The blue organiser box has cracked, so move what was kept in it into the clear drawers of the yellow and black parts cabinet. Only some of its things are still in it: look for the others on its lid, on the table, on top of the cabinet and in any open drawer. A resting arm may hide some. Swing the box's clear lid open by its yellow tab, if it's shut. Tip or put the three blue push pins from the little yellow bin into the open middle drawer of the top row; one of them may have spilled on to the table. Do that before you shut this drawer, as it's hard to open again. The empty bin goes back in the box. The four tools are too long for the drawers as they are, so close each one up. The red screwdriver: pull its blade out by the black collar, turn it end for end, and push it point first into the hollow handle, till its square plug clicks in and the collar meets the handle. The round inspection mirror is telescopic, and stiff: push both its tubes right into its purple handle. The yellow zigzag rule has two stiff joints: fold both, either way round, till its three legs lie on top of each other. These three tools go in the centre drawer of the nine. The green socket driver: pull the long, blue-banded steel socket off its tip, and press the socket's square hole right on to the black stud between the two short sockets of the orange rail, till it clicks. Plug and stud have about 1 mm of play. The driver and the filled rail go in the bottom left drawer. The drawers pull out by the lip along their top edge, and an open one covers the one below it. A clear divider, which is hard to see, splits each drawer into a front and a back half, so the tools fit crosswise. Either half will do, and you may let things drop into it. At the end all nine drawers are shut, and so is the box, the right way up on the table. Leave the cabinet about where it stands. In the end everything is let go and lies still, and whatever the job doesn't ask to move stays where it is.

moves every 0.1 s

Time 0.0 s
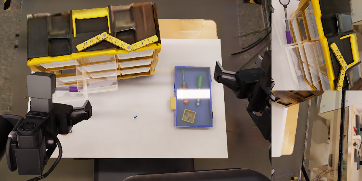C579 R567660304487557581599501515107e582655189 L455662276508583556599499487107e408640189

L504507497499502500460
L508515495498505500460
L517532488496510501460e501499495
L523544484494514501460e502499494
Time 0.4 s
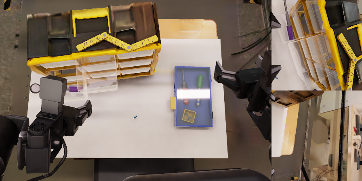C579 R567660304487557581599501515107e582655189 L460671274513584552597499477061e409641188

L527550478492517501460
L528551479492517501471
L530550480493516501486e491495509
L530550479493517501500e478488520
